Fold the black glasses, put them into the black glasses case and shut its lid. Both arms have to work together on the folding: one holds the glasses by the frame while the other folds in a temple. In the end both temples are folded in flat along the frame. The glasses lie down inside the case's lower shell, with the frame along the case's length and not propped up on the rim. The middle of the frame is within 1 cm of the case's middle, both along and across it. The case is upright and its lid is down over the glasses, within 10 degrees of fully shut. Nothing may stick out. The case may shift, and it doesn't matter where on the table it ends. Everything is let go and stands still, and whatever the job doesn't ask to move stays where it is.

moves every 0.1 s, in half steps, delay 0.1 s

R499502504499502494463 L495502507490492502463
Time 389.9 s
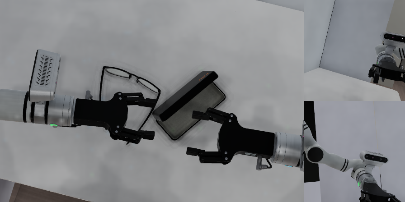C573 R515701296402502518518508598062e578674238 L499708303599513493497474404062e427673262

R496504509496502489463 L493504514480486502463
R494506511495504485475 L488508519474480501475
R493508514494504483493 L485510524470478502494
R493508514494504483500 L483510526470478502500
R491508516496504482500 L483510526470478504500
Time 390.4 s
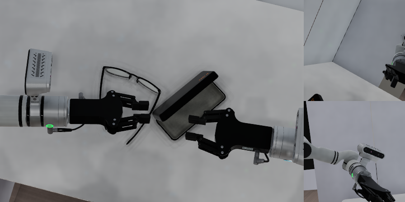C573 R513702299403516520521510597026e578676234 L496709309599515506513451414026e427675257

R491506516496504482500 L483512526468476505500
R493506516494504481500e515496493 L483512526468476505500
R493508516494504481500e520494496 L483512526470478502500e490506471
R498506519496504482500 L483512526470478502500e486504472
R495508517496504482500 L479514525470476504500
